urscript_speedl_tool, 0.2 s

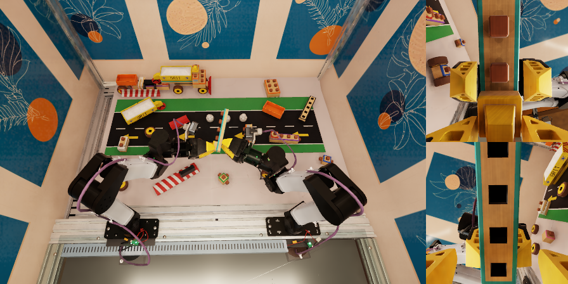R 42 738 416, -91 -12 40, 0 96 29, 65. L -7 743 403, 100 -1 5, 0 -95 -30, 30. Camera 943, 0 87 50, 100 0 0

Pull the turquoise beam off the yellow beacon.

speedl(in_tool([0.000, -0.001, 0.026, 0.00, 0.00, 0.00]), a=5) # right
rq_move(76) # right
speedl(in_tool([-0.006, -0.005, -0.001, 0.01, -0.01, -0.03]), a=5) # left
rq_move(255) # left
